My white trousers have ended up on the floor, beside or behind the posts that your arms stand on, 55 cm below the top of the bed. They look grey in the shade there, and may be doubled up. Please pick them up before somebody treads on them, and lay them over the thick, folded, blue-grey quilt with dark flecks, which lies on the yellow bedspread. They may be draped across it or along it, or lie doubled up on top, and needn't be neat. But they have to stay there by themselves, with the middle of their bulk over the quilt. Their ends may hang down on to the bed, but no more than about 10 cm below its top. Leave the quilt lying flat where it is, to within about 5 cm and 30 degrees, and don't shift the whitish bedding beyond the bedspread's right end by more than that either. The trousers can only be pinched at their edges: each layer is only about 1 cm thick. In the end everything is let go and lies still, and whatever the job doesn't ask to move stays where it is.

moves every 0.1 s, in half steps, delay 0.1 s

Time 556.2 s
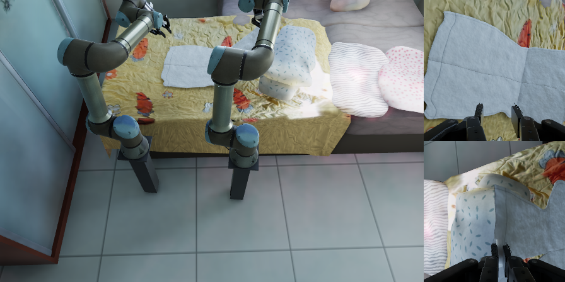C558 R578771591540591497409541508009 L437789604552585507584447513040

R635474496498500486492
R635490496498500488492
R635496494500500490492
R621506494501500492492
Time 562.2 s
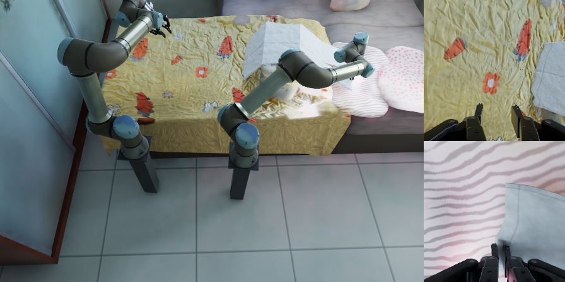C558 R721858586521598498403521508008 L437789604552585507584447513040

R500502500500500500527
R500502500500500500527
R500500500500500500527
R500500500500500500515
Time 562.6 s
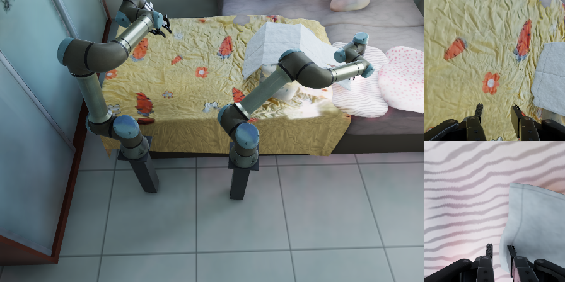C558 R721858586521598498403521508027 L437789604552585507584447513040

hold
hold
hold
hold
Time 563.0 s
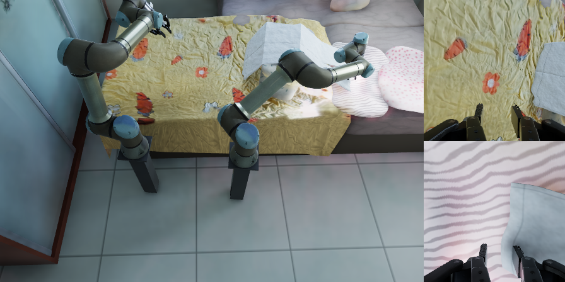C558 R721858586521598498403521508035 L437789604552585507584447513040

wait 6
R500488500
R500474500
R497444496
R497418494
R491392485
R488376480
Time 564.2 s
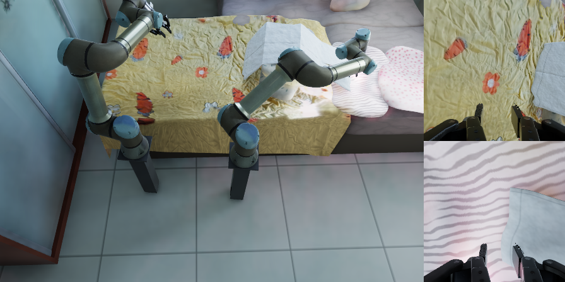C558 R720849585521598498402521508035 L437789604552585507584447513040

R483366468
R477368461
R473372450
R472374444
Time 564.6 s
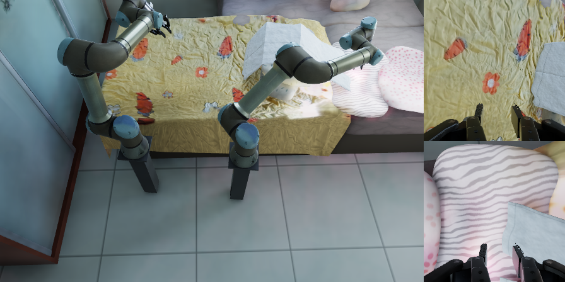C558 R717827580521598498403521508035 L437789604552585507584447513040

R471388438
R473400438
R476422443
R480438451
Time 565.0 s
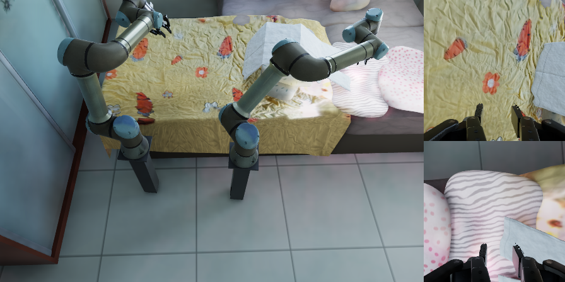C558 R712808569521598498403521508035 L437789604552585507584447513040

R486460466
R490470475
R496482488
R497488494
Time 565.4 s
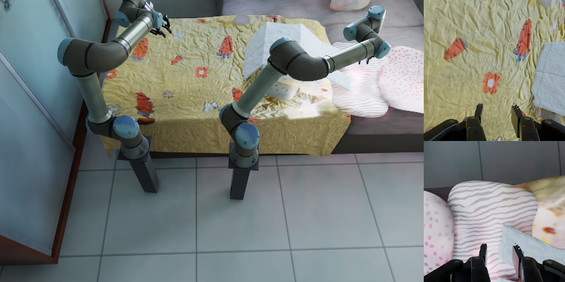C558 R709802563521598498403521508035 L437789604552585507584447513040

R500494500
R500494500
R500494500
R500494500
hold
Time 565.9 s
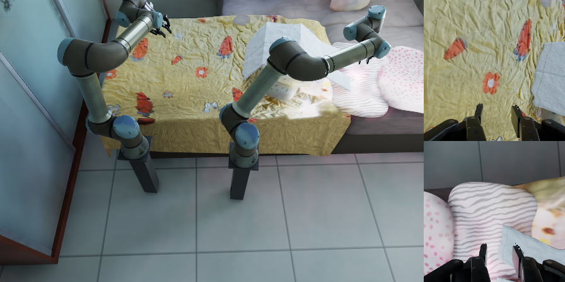C558 R709801562521598498403521508035 L437789604552585507584447513040

hold
hold
hold
hold
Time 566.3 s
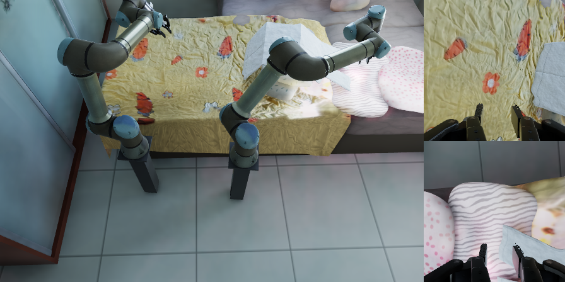C558 R709801562521598498403521508035 L437789604552585507584447513040

hold
hold
hold
hold
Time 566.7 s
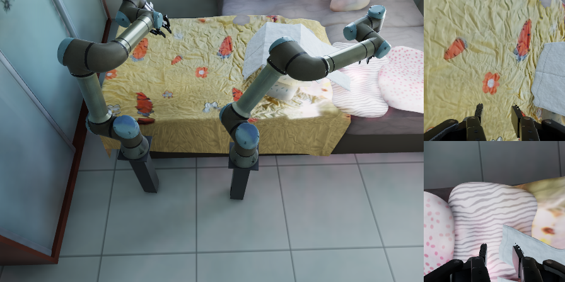C558 R709801562521598498403521508035 L437789604552585507584447513040

hold
hold
hold
hold
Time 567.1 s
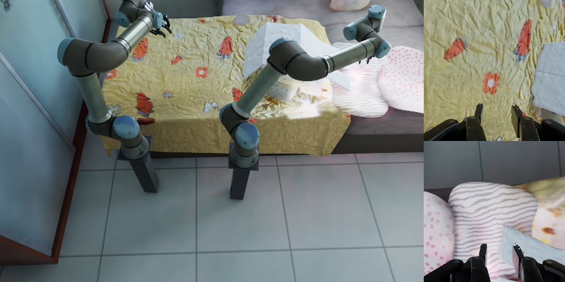C558 R709801562521598498403521508035 L437789604552585507584447513040

done
